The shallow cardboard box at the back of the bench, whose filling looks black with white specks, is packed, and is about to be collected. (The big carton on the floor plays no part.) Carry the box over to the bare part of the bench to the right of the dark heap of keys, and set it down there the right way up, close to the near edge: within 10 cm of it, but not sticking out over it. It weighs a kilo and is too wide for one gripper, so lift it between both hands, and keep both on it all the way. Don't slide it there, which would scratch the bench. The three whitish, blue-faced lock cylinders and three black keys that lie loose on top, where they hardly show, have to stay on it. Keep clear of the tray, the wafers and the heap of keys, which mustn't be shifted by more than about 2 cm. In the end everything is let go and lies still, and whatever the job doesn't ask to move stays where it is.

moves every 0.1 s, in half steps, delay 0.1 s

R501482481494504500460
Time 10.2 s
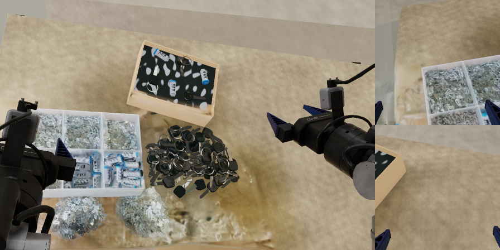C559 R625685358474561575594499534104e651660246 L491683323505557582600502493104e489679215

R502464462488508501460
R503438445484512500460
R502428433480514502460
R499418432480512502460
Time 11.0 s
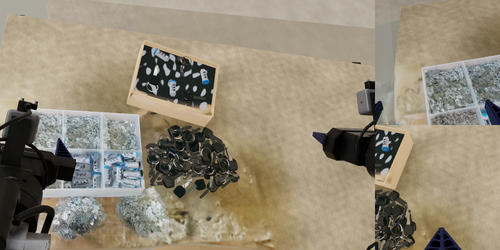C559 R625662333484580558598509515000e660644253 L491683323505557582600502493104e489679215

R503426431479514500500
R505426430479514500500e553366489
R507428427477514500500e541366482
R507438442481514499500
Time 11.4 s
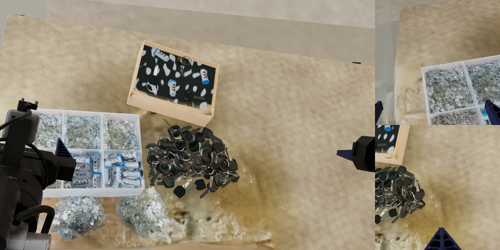C559 R626647317488588545599512503000e669622254 L491683323505557582600502493104e489679215

R506448455485512500500
R503474474492504500500e507454488
R503492495e506480490
hold
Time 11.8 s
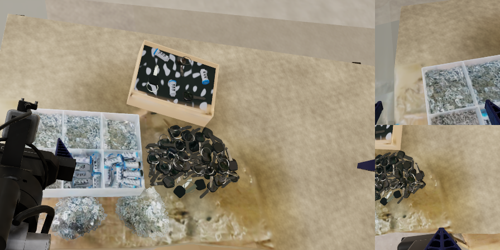C559 R626639309490592538599512496000e672608252 L491683323505557582600502493104e489679215

hold
hold
hold
R495506505501506504500 L506502507498498494460
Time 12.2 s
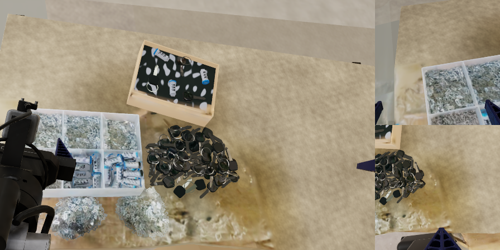C559 R626639309490592538599512496000e672607251 L491683323505557582600502493104e489679216

R491514513502510506500 L511502511497494488460
R482532526501518512500e506494486 L523504523494488479460e488494532
R474544534503524518500e509494481 L530506533490484472460e483492544
R477550536502526520500 L535508536488486472460
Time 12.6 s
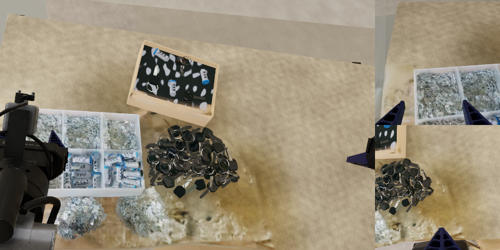C559 R623643314487590541597520486000e672608251 L495684326506559580599489500052e489679220

R475550536502526520500 L538508537489486470460
R473550539502528520500e499524502 L536508538491484467472e506490544
R473550537502528520500e499526502 L534508538489482468489e493488541
R475552536502528520500 L536508538489484470500
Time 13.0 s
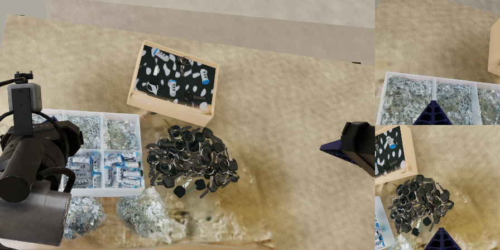C559 R618652322482587546588535468000e672613250 L502685334511563577593467513000e491677230

R471552537502526522500 L539508537489484470500
R471550537502526520500 L538508537489482468500e504486536
R473550537502528520500 L536506538489482468500e491484536
R471550537502528522500 L534508538489484470500
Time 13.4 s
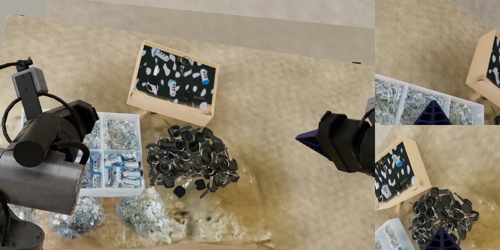C559 R612662331479583552573548452000e671621252 L509687342517566574580448528000e493675238

R471550537502526522500 L538508537491484469500
R472550539502526520500 L538508537491484467500e504486530
R473550539502528520500 L536508538489484468500e492484529
R471550537502528522500 L531508537489484470500
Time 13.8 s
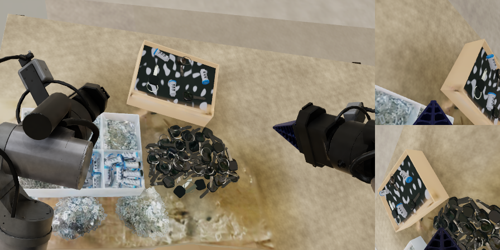C559 R606671339477578558554560441000e667632254 L517688349523566571562433541000e495672244

R471552537502528522500 L538508537489484468500
R473550537502526520500 L537508535489484468500e503484526
R476544532501524518500 L532506533490484472500e490484524
R485532521499516513500 L519506522493490483500
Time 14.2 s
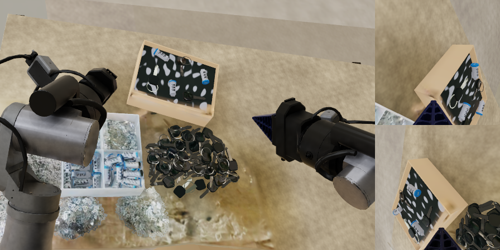C559 R600680348478573565531568434000e661643255 L524689357530565570539425553000e496669249

R488528516501512510500 L519504517496494487500
R489524520501514510500 L518504518496492485500e485490513
R487524514500512508500 L517504516496492485500e476490511
R491516513502510506500 L510504512496496493500
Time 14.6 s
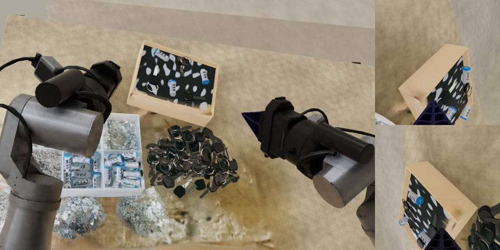C559 R598686352479571567519570432000e656648255 L528690361533564569527423558000e495667252

R493514510500508506500 L511502509496496493500
R495512505499506504500 L507500509498496494500
R497510505501504504500 L506502507498498494500e471492506
R495510505501504504500 L506502507498498494500e460488507
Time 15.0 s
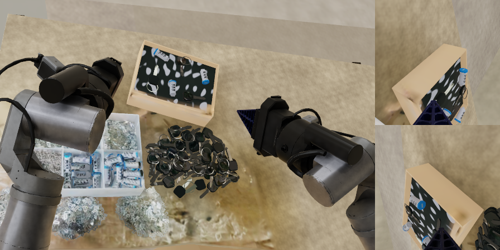C559 R596688354480570569513572431000e653651255 L530690362535564569521423560000e494666253

R496512507499506504500e483518499 L504504507499498496500
R494512508499506504500e483518499 L510504506498498494500
R499508504 L505502505
R502504501 L503500503e481492505
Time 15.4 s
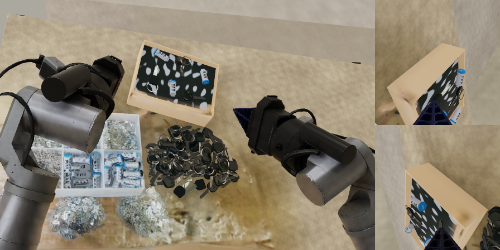C559 R595690355480569569509572431000e651654255 L530691364536563569518423561000e490664254

L502498501e480492504
hold
hold
hold
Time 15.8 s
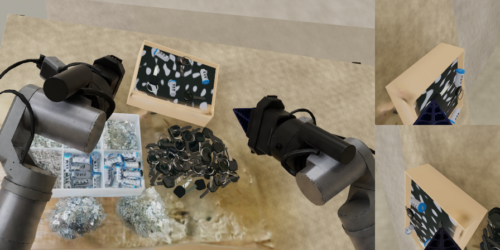C559 R595690355480569569509572431000e651654255 L531691364536563569517423561000e488663255

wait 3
Le472488504
Le446476509
Le439466513
Le438458515
L498504499e434448517
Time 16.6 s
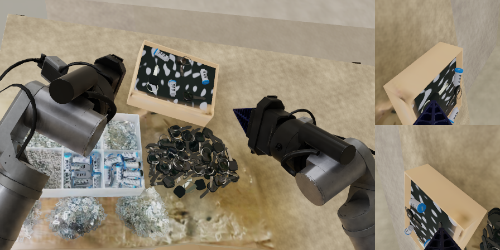C559 R595690355480569569509572431000e651654255 L531690364536562569517423561000e479659257

L495508495e435440518
L492510494e435432520
L490512494e440424523
L488510495e446418523
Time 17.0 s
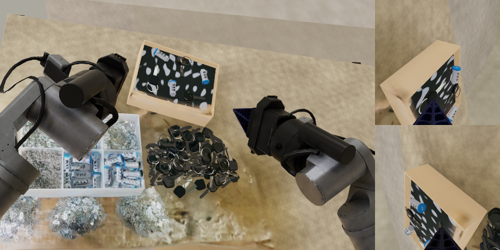C559 R595690355480569569509572431000e651654255 L533689364537562569518422560000e471650260

L484512494496496499500e453414524
L481512497496496499500e461410525
L482510497e470406525
L479508500
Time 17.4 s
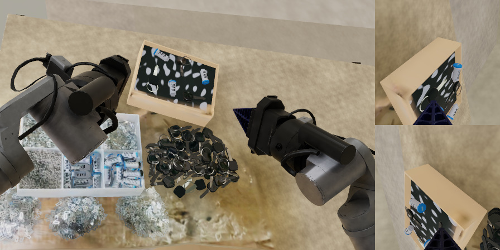C559 R595690355480569569509572431000e651654255 L534690364537562569518422560000e465640264

L477508500
L484506500e488460510
L490502501e490464509
L490500501
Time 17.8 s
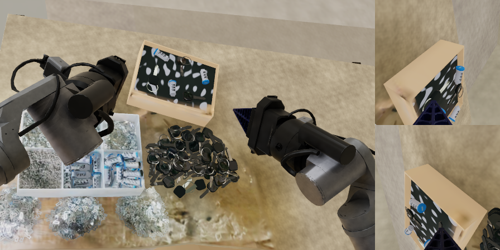C559 R595690355480569569509572431000e651654255 L532691364537563569518423561000e463635265

L487502499
L487502499
L493504498
L497506497
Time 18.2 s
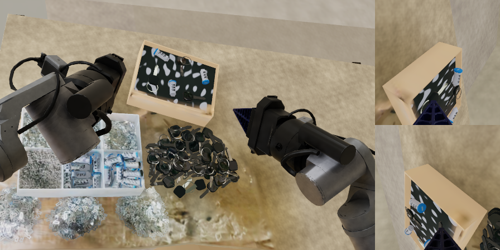C559 R595690355480569569509572431000e651654255 L531690364536563569517423561000e463633266

L498504499
hold
hold
hold
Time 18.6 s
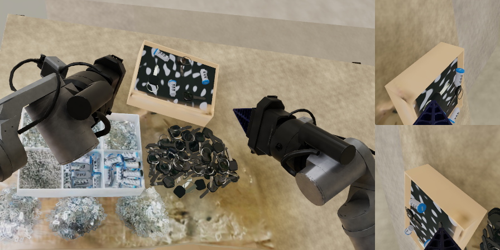C559 R595690355480569569509572431000e650654255 L531691364536563569517423562000e463632266

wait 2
R500516516 L507516517
R502532535 L513532532
R498544544 L522546540
R495548549 L523550543
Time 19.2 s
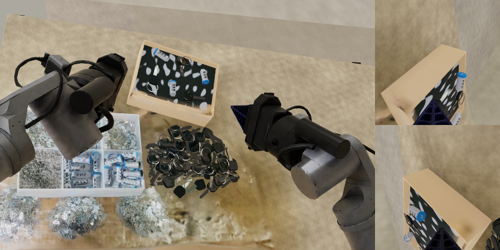C559 R595694360480569570508572431000e648655257 L533695368536563569517423562000e468634268

R494546545 L522548540
R492542540 L517544537
R490536532 L515538531
R491530526 L511532526
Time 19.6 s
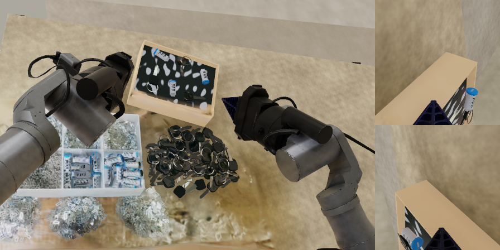C559 R594703369480569570508572431000e642656261 L538704375537563568517423562000e481637272

R486524518 L513524515
R483518513 L513516511
R488510508 L514508504
R489500505 L513502501499502498500
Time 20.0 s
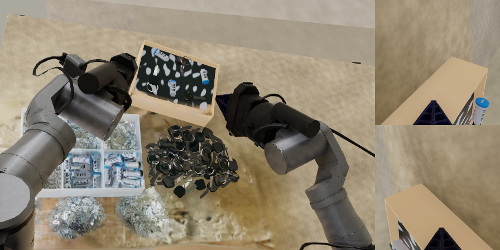C559 R592708372480569569508572431000e638656264 L541709378536563569517423562000e489639274

R488496503502498501500 L514498498
R485496500 L516500498
R489498499 L513500496
R485496498 L517500495
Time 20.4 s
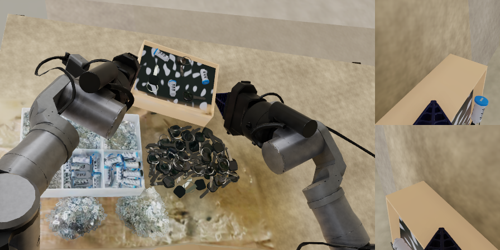C559 R591708373480568570508572431000e637656264 L542708378536563568517423562000e491640274

R481494499501498504500 L523500493499504498500
R479494500 L527498492501506498500
R479494500 L525498493
R481494497 L524498491
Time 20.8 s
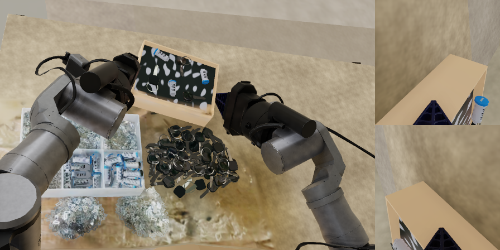C559 R591708373480568570507572431000e636657264 L542709378536563569517423561000e491640274

R481494497 L524498491
R479494500 L525498493
R479494500 L525498493
R481494497 L525498493
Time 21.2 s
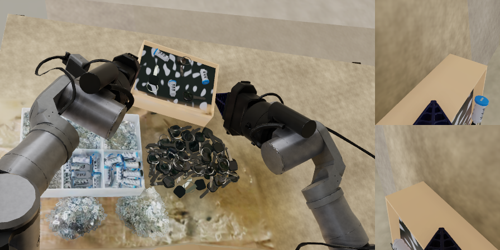C559 R591708373480568570507572431000e636657264 L542709378537563569518423561000e491640274

R481492497 L525498493
R479492498 L525498493
R479494500 L525498493
R481494499 L525498493
R481492497 L525498493
R479492498 L525498493
R479492498 L525498493
R473488499501494504500 L533494493
R465484502502494506500 L542490492500504494500
R464474504504494507500 L546480493502506493500
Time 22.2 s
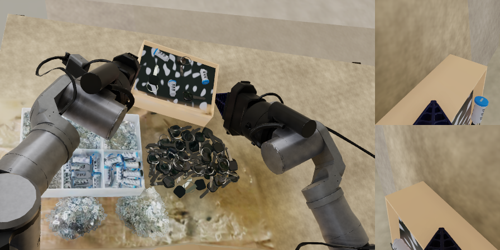C559 R590708373480569570508572431000e636657264 L542709379536563569517423561000e491640274

R462466505504494507500 L548470495502506493500
R464452506504494507500 L549456497502508493500
R465438508506494507500 L551446496503508495500
R478418504506494507500 L562428491502510493500
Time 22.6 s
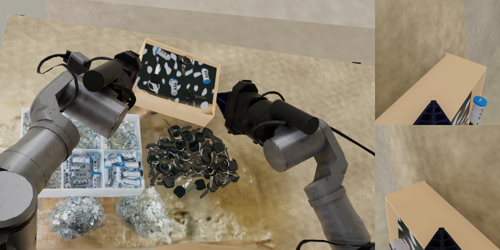C559 R591707373480570569508571430000e637656265 L542706379536563569517423562000e490639274

R491408498506492507500 L574416483505514495500
R509418489506492507500 L591424470505516495500
R519436478506492507500 L598442458503518495500
R510458476504492505500 L591462460502518493500
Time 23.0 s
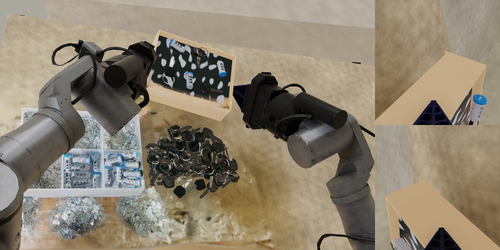C559 R596695372479569570508572431000e643652264 L547695378538562568518423561000e485633276

R508466471505492505500 L589466456504518493500
R512472461504490507500e535504461 L591472447504518493500
R522476459504492507500e538502456 L600474436502520493500
R522476459504492507500 L598478435500520494500
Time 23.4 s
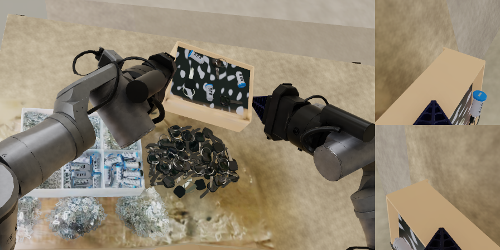C559 R607692364478569569509572431000e653651256 L559692369544562565523422559000e484632276

R523476458506490507500 L598476435502520491500
R522478461506492507500 L596478436502520491500
R526480459504494505500 L597478433502520491500
R528478459504492505500 L598476435502520493500
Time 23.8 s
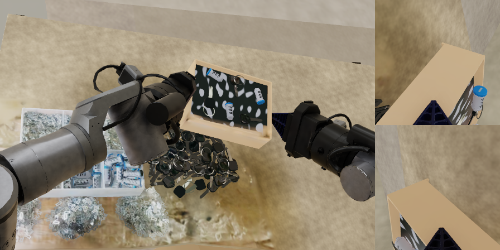C559 R618691356477569569510572431000e661648246 L570691360550562561527422557000e484633275

R528478459504492505500 L597476433502520493500
R528480459504494505500 L596474434502520491500
R528482459504492505500e521490450 L595476432502520491500
R528482459504492505500e517492451 L593476432502518491500
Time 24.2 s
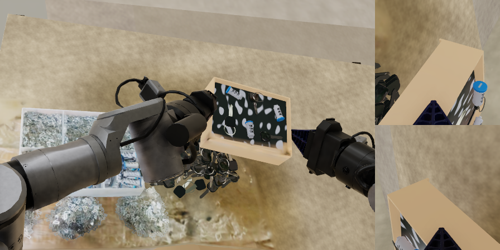C559 R630691347475569568512572432000e668644236 L581691350555562556532422554000e487634275

R530482458504494505500 L594476430500520492500
R530482458504494505500 L593474430500520492500
R528484461504494505500 L591472431502520493500
R530486460503494503500 L591474431502520493500
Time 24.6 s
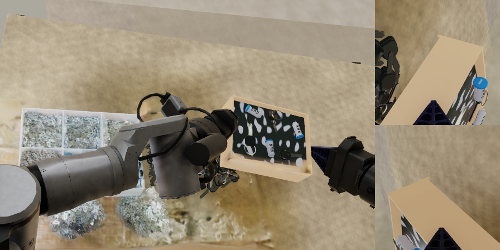C559 R641690338474569568514572432000e671641226 L592690341559562551536422552000e490636276

R534486457501494504500 L594474428502520491500
R532486458502494506500 L590472429502518491500
R529492456502494506500 L587476426502518493500
R526496453500494506500 L586480422502520493500
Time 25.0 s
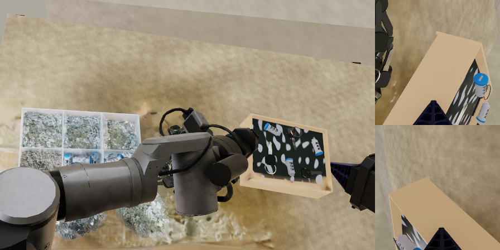C559 R652689329472568567516572433000e673639217 L603690331563562547540422549000e495637276

R514496463500496506500 L573480434502518491500
R504502472502496506500 L561484445502514491500
R499508473502494506500 L558492448502512491500
R497520474500494506500 L556504447500512492500
